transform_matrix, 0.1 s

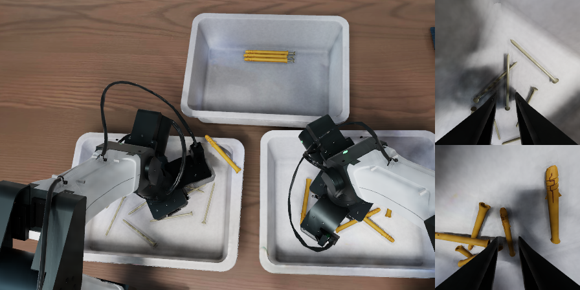R 242 -121 17, 12 -9 -99, 53 85 -1, 31. L 230 192 17, 8 -15 -99, -87 -50 0, 29. Camera -5 10 873, 37 12 -92, 8 -99 -10
right matrix: -0.838 0.534 0.116 0.242 0.527 0.846 -0.086 -0.121 -0.144 -0.011 -0.989 0.017; gripper: 0.031
left matrix: 0.495 -0.865 0.080 0.230 -0.853 -0.501 -0.146 0.192 0.166 0.004 -0.986 0.017; gripper: 0.029

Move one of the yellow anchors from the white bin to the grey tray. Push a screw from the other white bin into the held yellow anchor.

right matrix: -0.839 0.534 0.106 0.240 0.526 0.846 -0.090 -0.120 -0.138 -0.019 -0.990 0.015; gripper: 0.000
left matrix: 0.490 -0.869 0.060 0.227 -0.857 -0.494 -0.147 0.194 0.158 0.021 -0.987 0.014; gripper: 0.000
